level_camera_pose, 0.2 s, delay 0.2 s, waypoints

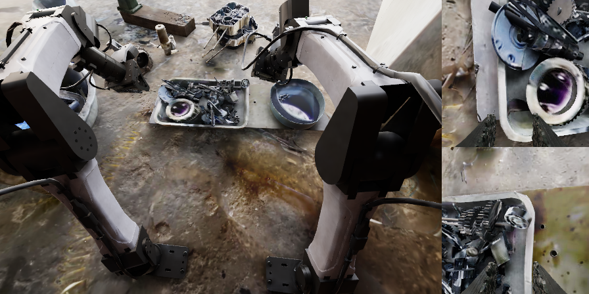R 99 409 480, -33 79 51, 91 41 -4, 29. L -267 407 433, 31 90 31, 95 -30 -9, 30. Camera 557, -4 88 47, 100 5 0
R525602370467579551591541496029 L433602358531590531595470491030

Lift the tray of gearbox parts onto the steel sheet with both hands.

R524602365467582547591540493030 L432601356530591530595471493030
